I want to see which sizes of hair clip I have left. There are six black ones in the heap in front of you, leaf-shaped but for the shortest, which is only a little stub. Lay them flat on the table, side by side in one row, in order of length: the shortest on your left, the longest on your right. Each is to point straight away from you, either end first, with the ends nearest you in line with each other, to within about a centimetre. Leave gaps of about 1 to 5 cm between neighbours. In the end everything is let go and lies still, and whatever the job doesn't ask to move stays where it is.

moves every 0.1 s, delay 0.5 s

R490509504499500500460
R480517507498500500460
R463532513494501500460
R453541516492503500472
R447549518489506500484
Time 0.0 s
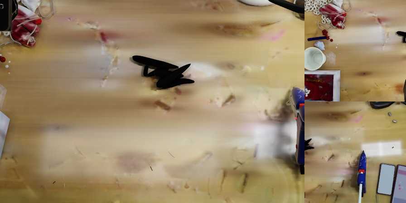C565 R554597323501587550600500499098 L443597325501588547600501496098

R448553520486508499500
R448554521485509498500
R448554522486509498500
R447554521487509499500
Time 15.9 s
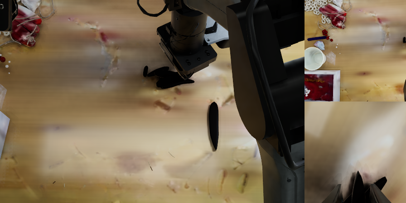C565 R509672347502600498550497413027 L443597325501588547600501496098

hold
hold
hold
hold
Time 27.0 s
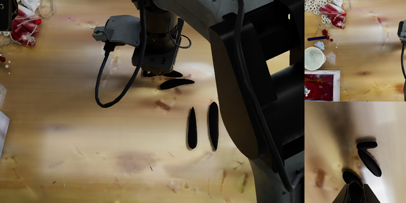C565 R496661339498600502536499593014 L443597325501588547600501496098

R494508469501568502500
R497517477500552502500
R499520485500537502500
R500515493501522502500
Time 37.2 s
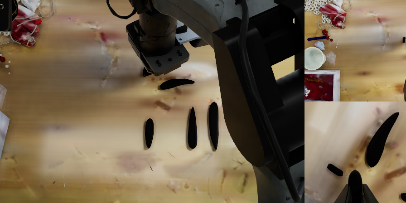C565 R494662338499600503562503422011 L443597325501588547600501496098

R492521484501472501500
R497516496501485501500
R499514498501491500500
R499510497500494500500
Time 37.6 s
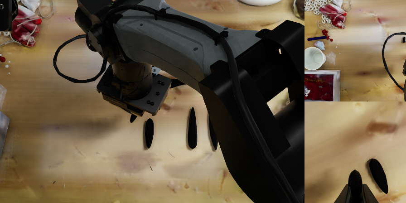C565 R486666318502600499596498472011 L443597325501588547600501496098

R500508497499496499500
R500506497499497499500
R499505497499497499500
R499505497499497499500
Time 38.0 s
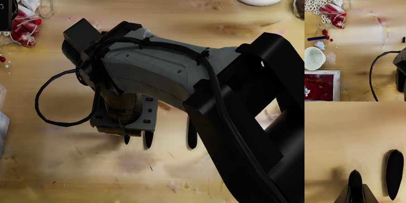C565 R484671314500600501600500493011 L443597325501588547600501496098

R499505498499497499500
R499504498
R499502498
hold
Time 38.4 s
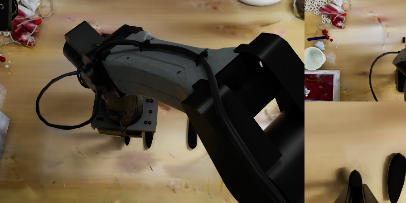C565 R484672314500600500600500494011 L443597325501588547600501496098

hold
hold
hold
R500500500500500500514
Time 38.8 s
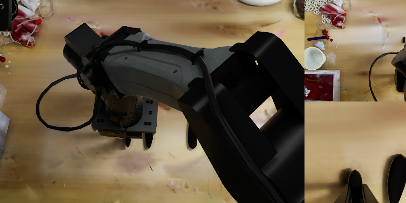C565 R484673313500600500600499496011 L443597325501588547600501496098

R500500500500500500510
R500500500500500500505
hold
hold
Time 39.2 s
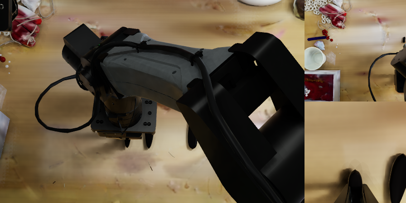C565 R484673313500600500600500496011 L443597325501588547600501496098

hold
R497489503503500503500
R495478506506500506500
R501465518506501505500
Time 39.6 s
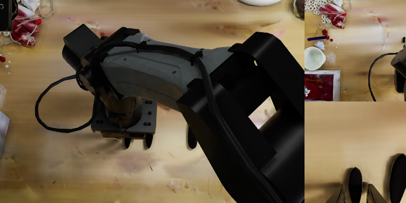C565 R484673313500600500600500496022 L443597325501588547600501496098

R506452530505502504500
R510460558505504503500
R511472582507506504500
R515491585505506501500
R519505575501504498500
R514510553
R509511537
